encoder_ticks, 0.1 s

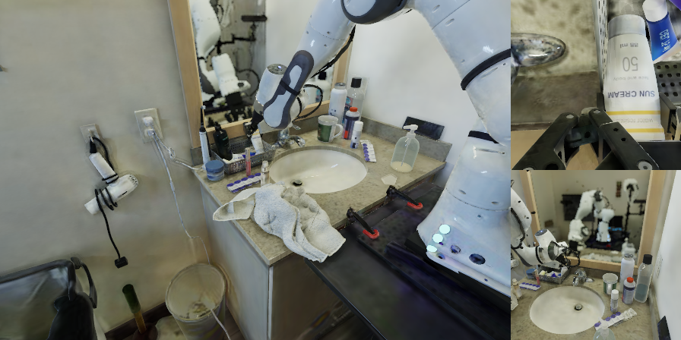R joints 15 43 -10 -107 -13 179 26, 741 78 77, 49 -5 -87, 10 100 0, 50. Camera -99 616 512, 72 -46 -52, -55 -84 -1
2221,2537,1929,829,1905,4084,2344,50

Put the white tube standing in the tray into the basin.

2226,2516,1925,815,1904,4075,2345,10
